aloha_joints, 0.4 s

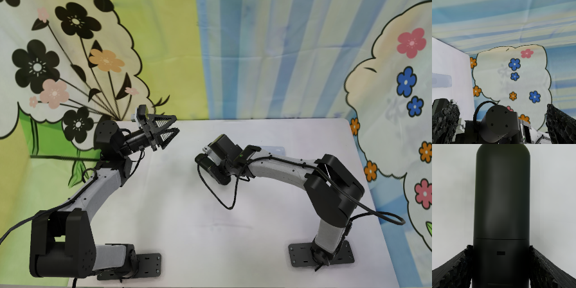R joints 46 105 68 -25 -3 4, 296 10 63, 29 37 -88, 68 -72 -8, 47. L joints -5 82 44 36 60 -80, 357 133 281, 42 -91 -1, -14 -7 99, 79. Camera -91 15 898, 52 -1 -86, -6 -100 -3
[-0.079, 1.427, 0.775, 0.628, 1.044, -1.392, 0.85, 0.805, 1.839, 1.195, -0.430, -0.053, 0.076, 0.50]

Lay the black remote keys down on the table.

[-0.074, 1.453, 0.780, 0.571, 1.045, -1.366, 0.85, 0.816, 1.912, 1.189, -0.391, 0.010, 0.031, 0.38]
